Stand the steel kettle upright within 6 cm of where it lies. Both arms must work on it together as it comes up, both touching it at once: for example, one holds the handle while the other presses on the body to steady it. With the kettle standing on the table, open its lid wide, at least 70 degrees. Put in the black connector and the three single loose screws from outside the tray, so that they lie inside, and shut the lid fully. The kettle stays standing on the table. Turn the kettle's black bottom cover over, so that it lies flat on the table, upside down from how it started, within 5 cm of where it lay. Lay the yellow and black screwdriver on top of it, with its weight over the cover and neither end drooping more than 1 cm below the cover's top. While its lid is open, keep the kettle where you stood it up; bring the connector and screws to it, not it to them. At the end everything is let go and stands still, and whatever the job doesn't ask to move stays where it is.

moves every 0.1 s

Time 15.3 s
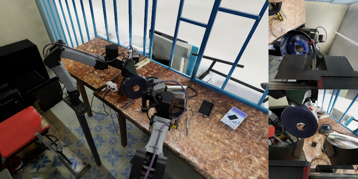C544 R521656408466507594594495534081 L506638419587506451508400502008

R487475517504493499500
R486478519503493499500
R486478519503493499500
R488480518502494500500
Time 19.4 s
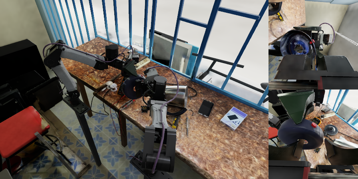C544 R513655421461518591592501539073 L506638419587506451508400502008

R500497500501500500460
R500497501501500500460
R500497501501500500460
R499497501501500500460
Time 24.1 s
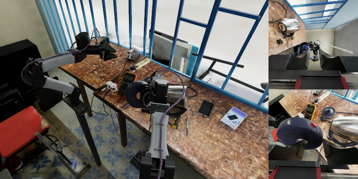C544 R519658402482542589597520510064 L476626454600499495499400496034

R516539461464527511490 L500527497488503508500
R516540460463527511490 L500524498489502507500
R516542459462528511490 L500523498490502507500
R518539457463529512490 L500523498490502506500
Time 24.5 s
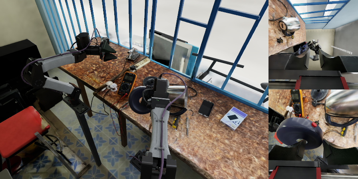C544 R524665393497566575593528479064 L476627454600501495500400497034

R518536455464530512490 L500522498490502506500
R516531454465529512490 L500522498491502506500
R514528454466529512490 L500521498491502506500
R512532455466527512490 L500521498491502506500
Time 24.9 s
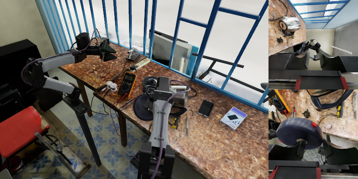C544 R529671383506585553580527446064 L476627453600501494501400498034

R510535455465527512490 L500521498491502506500
R509545455464526513490 L500520498491502506500
R508552455463526514490 L500520498491502505500
R509554458464525514490 L500518498492501505500
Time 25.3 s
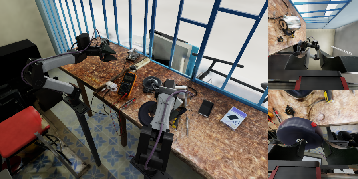C544 R534681375507596525560516422064 L476628453600502494502400499034

R507556457464525514490 L501516499492501504500
R506556467470520512490 L501513499493501504500
R506556477477516509490 L500513500493501504500
R504552485485509507490 L500513500493501504500
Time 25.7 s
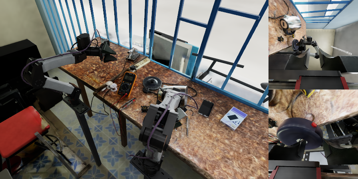C544 R538697371500600502542501409064 L476629453600503494503400500034

R503548490490504505490 L500513499493501503500
R500534489493502504490 L501512499494501503500
R497522486493501503490 L501513499493501503500
R495515482493501504490 L500512500494501503500
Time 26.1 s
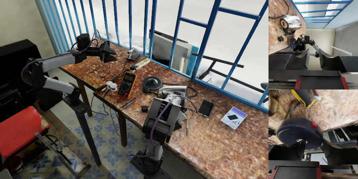C544 R540704374501600502540502408064 L476629453600503494503400500034

R493513478491501504490 L500512500494501503500
R493507483493500503490 L500512500494501503500
R492501488496499502490 L501512499494501503500
R492501488496500502490 L501512499494501503500
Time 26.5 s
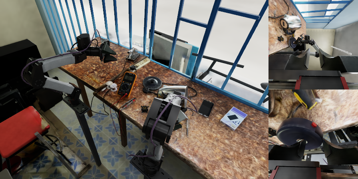C544 R541704375502600504540503409064 L476629453600503493503400500034

R493501487496500502490 L501512499494501503500
R494502486495500502490 L501512500494500503500
R494503485495500503490 L501512500494500503500
R494503485494500503490 L500510500494500503500
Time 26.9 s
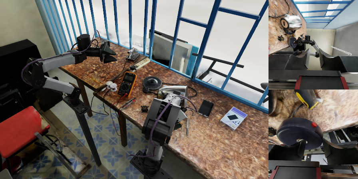C544 R540703375502600505540503409064 L476630453600504493504400501034

R494503485494500503490 L500508500495500502500
R494503485494500503490 L500508500495500502500
R494503485494500503490 L500508500495500502500
R494503485494500503490 L500507500495500502500
R494503485495500503490 L500507500495500502500
R494503486495500503490 L500505500495500502500
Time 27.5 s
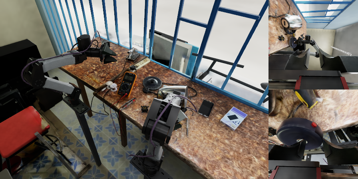C544 R540703375502600504540503409064 L476631453600504493504400501034

R495503487495500502490 L500504500496500502500
R495503488495500502490 L500504500496500502500
R495503488496500502490 L500504500496500502500
R495503488496500502490 L500504500496500502500
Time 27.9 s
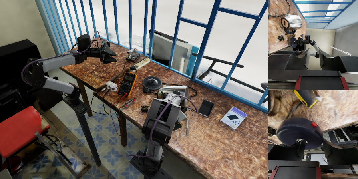C544 R540703374501600503540503409064 L476631453600504493505400502034

R496503489496500502490 L500504500496500501500
R496503489496500502490 L500503500496500501500
R496503489496500502490 L500503500496500501500
R495503489496500502490 L500503500496500501500
R495503489496500502490 L500503500496500501500
R496503489496500502490 L500503500496500501500
R496503490497500502490 L500503500497500501500
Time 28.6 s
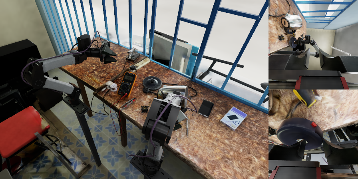C544 R540703374501600503540502409064 L476631453600505493505400503034

R496503491497500502490 L500503500497500501500
R496503491497500502490 L500503500497500501500
R496503491497500502490 L501503500497500501500
R497506492497500502490 L500503500497500501500
R497509494497500502490 L500503500
R498511495497500502490 L500503500
R499513496497500502490 L500503500
R500515498497500502490 L500503500
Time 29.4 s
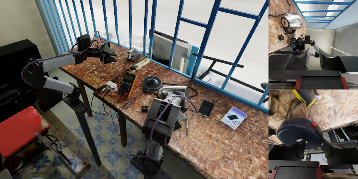C544 R540704374501600502540502409064 L476631453600505493505400503034

R501518499497500502490 L500503500
R501516498497500502490 L500503500
R501516498 L500503500
R501516498 L500503500
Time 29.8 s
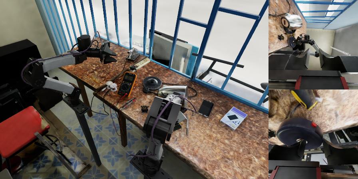C544 R540706375501600502540501408064 L476632453600505493505400504034

R501517497497500501490 L500503500
R501518496497499502490
R502518496497499502490
R502517496497499501490
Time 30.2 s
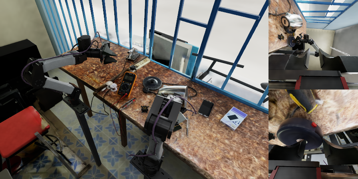C544 R541708375500600501540501408064 L476632453600505493505400505034

R500517495498499501490
R500517495498499501490
R499518494497499502490
R499518494497499502490
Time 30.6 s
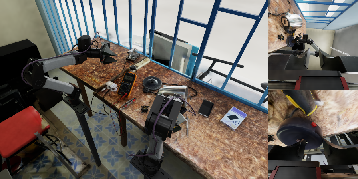C544 R541710375500600501540501408064 L476632453600505493505400505034

R499518494497499502490
R499518494498499502490
R499519494497499502490
R500500500500500500490
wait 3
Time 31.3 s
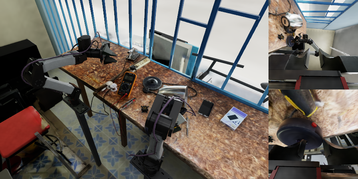C544 R541711375500600501540501408064 L476632453600505493506400506034

R501501501500500500514
R501501501500500500513
R501501501500500500511
hold
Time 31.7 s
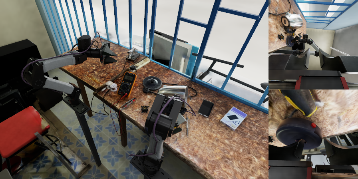C544 R541711375500600501540501408076 L476632453600505493506400506034

hold
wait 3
R501484502502500499500
R501467503503500499500
R501452501503500498500
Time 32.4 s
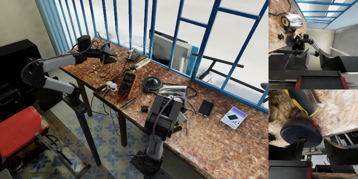C544 R542707377502600504540503408076 L476632453600505493506400506034

R500444496502499498500
R504448489503492495500
R510453484504486492500
R518463486509478487500
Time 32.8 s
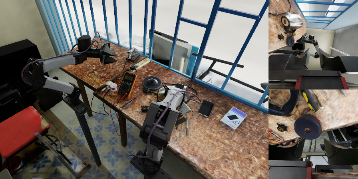C544 R545691378508599514546509412076 L476632453600505493506400506034

R526469493514473483500
R528473498517469481500
R528476502518467480500
R529488517518465480500
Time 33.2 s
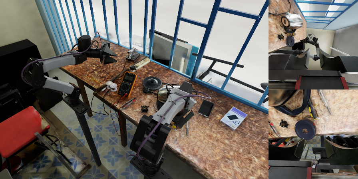C544 R554681376520592532567511427076 L476632453600505493506400506034

R529499531517464480500
R531512548518464480500
R534519559519464480500
R530528554517470483500
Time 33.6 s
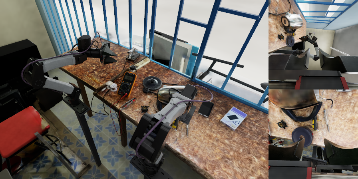C544 R562686386520584550587507452076 L476632453600505493506400506034

R524531546516476485500
R515530532514484489500
R511529524512490492500
R510517517509494493500
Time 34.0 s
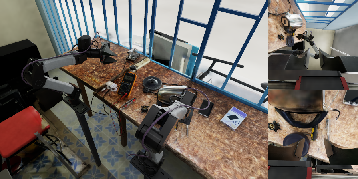C544 R565698392518580558593504464076 L476632453600505493506400506034

R511507512507497493500
R509498511506498494500
R506498508505498495500
R504501505503498497500
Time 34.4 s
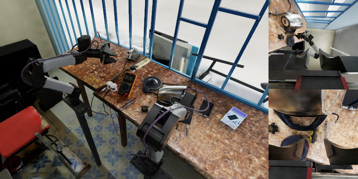C544 R567698394521577560594502465076 L476632453600505493506400506034

R503502504503498497500
R502502503502498497500
R502502503502498497500
R502503503502498498500
R502503503502498498500
R502502503502498498500
R502503503502498498500
R502502503502498498500
R502502503502498498500
R502502503502498498500
R502502503502499498500
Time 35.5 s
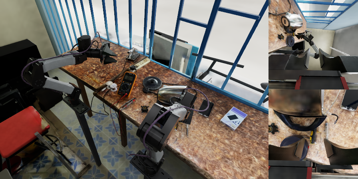C544 R567697395521577561594502466076 L476632453600505493506400506034

R502502503502499498500
R501503502
R501503502
R500504501
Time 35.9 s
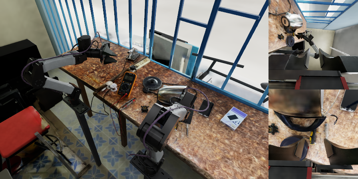C544 R568697395521576561594501466076 L476632453600505493506400506034

R500503501
R500504501
R501503501
R501503501
R501503501
R501503501
R501503501
R500503501
R500502501
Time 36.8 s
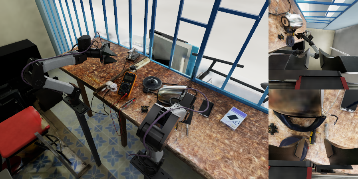C544 R568698395522575562594501466076 L476632453600505493506400506034

R500501501
hold
hold
hold
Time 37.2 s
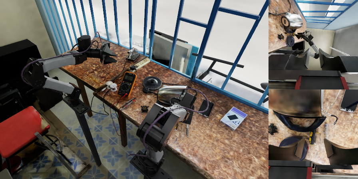C544 R568698395522575562594500466076 L476632453600505493506400506034

R494508503501504501469
R489514505501508502469
R490519504501511502482
R494517505501512501500
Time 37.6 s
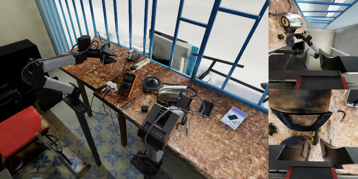C544 R564703395523576561593502463045 L476632453600505493506400506034

R501513504502511500500
R504510504503509499500
R504509504503506499500
R502509505502505499500
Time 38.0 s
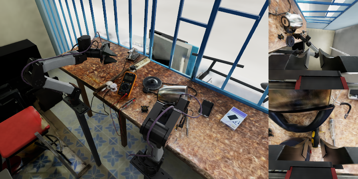C544 R565708395527576559590502457045 L476632453600505493506400506034

R502505505502504499500
R501501505502503500500
R505498502501503499500
R508497498500503498500
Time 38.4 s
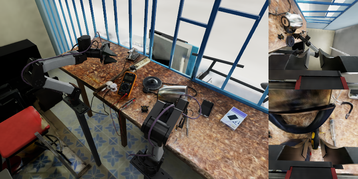C544 R565709395528575560590502456045 L476632453600505493506400506034

R507498498
R506498499
R505498500
R504498500
R504498500
R504498500
R504498500
R504498500
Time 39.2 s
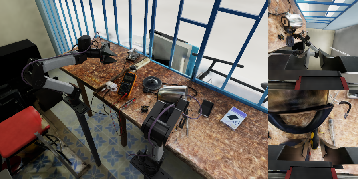C544 R566709395528575559590501455045 L476632453600505493506400506034

R503498500
R503498501
R502498501
R502498501
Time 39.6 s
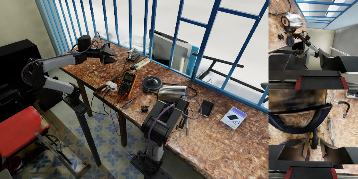C544 R566709395529575559589500455045 L476632453600505493506400506034

R501498501
R501498502
R501498502
R501498502
R501498502
R501498502
R501498502
R501498502
R501498502
R501498502
R501498502
R501498502
R501498502
R501499501501500500460
R501500500500500500460
R501501500500500500470
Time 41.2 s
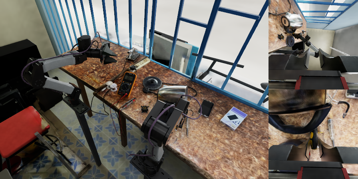C544 R566709395530575559589501454031 L476632453600505493506400506034

R501500500500500500470
R501500500500500500470
hold
R501500493
R500499486
R499498476
R495497468
R490495462500499500490
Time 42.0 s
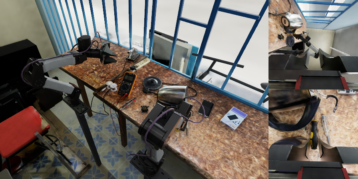C544 R570708388534575557587499450031 L476632453600505493506400506034

R487495460500500501490
R484495458499504502490
R483494456499508503490
R480490464498517504490
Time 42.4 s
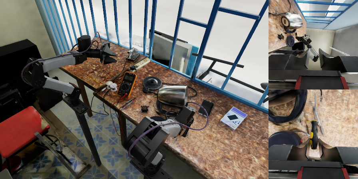C544 R569702377541572556582498443031 L476632453600505493506400506034

R477487471498525505490
R476486478497532506490
R478483481497538506490
R478478489498541504490
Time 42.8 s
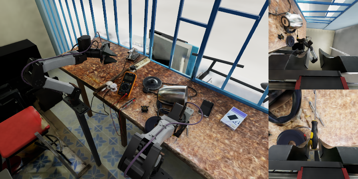C544 R562697374550575544567500425031 L476632453600505493506400506034

R475475495500542501490
R467482502500538500490
R463491503498536500490
R461494505498534499490
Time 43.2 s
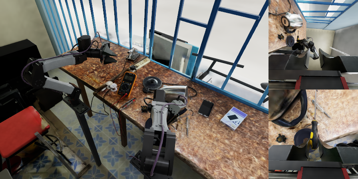C544 R548691382557577530545501411031 L476632453600505493506400506034

R462492506498533497490
R469496503499530495490
R476503499499526495490
R491514487498520494490
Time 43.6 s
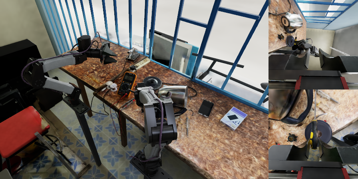C544 R534693390561578518524503403031 L476632453600505493506400506034

R502520482497513494490
R508512481497508494490
R509508481495504494490
R508504483495502494490
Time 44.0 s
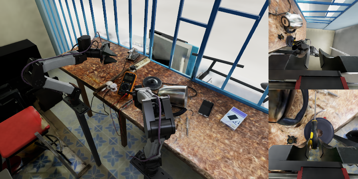C544 R533696390562577514516505401031 L476632453600505493506400506034

R508504483495501494490
R508504482494501494490
R507504482494501495490
R507503482493500495490
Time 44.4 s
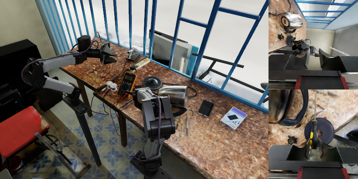C544 R533696390562577514515506401031 L476632453600505493506400506034

R507503482493500495490
R507503482493500495490
R507503482493500495490
R507503482493500495490
R507503482493500495490
R507503482493500495490
R505502485494500496490
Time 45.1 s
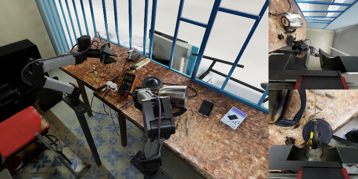C544 R534697388564576512515503401031 L476632453600505493506400506034

R503501489496500497490
R502500492497500498490
R502500493497500498490
R502500493497500498490
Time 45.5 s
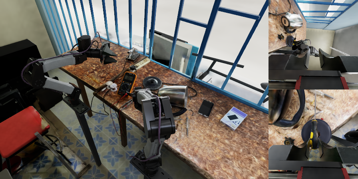C544 R535697387565575512515503401031 L476632453600505493506400506034

R502500493497500499490
R502500493497499499490
R501500493497499499490
R501500493497499499490
R501500493497500499490
R501500493497499499490
R501500493497499499490
R501502496498499499490
R500504498499499499490
R500505501500499499490
R499506503501499500490
R499507503
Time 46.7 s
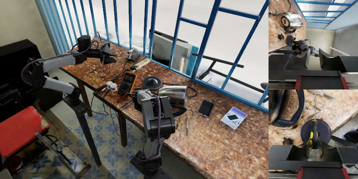C544 R535698387565575512515503401031 L476632453600505493506400506034

R499508502
R500509501
R499509501
R499509501
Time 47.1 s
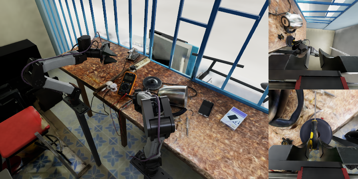C544 R535700387565575512515503401031 L476632453600505493506400506034

R499508501
R499508501
R499508501
R499508501
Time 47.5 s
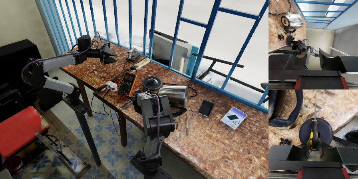C544 R535702387565575512515503401031 L476632453600505493506400506034

R499508501
R500500500
hold
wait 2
R500500500500500500518
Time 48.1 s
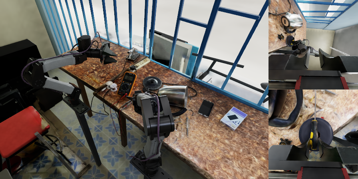C544 R535702387566575512515503401031 L476632453600505493506400506034

R500500500500500500518
R500500500500500500516
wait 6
R499491500
R498481500
